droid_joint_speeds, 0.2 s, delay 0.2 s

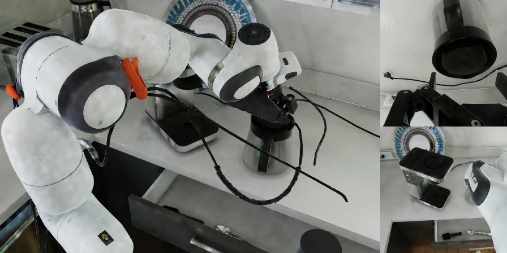R joints -49 -8 -2 -130 14 152 -25, 474 391 243, 30 37 -88, -78 62 -1, 86. Camera 193 -501 909, 4 78 -63, 100 -5 0

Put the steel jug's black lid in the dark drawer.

[0.04, 0.21, 0.00, 0.07, -0.09, 0.14, 0.14, 0.00]
